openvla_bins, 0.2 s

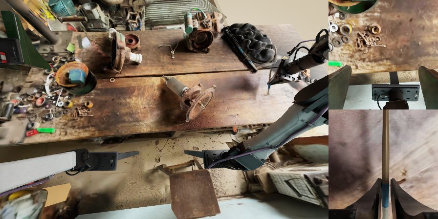R 595 -153 587, 11 8 99, 91 40 -13, 11. L -375 -124 291, -3 -18 98, 100 0 3, 87. Camera 548, 2 -34 -94

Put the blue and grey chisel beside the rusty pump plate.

116 131 122 130 128 125 0 128 128 128 128 128 128 255
